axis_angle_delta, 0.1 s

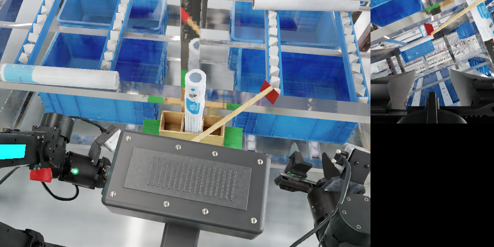R 271 -202 135, 91 19 -37, -4 93 38, 62. L 187 120 24, 7 -83 -55, 40 53 -75, 20. Camera 6 -24 767, 41 8 -91, 19 -98 0

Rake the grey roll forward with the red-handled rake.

right position: 1.0 2.5 -1.0; rotation: 0.84 0.52 0.12 11.4; gripper: 5.4
left position: 2.1 -2.5 0.1; rotation: -0.32 -0.19 0.93 5.3; gripper: 0.0
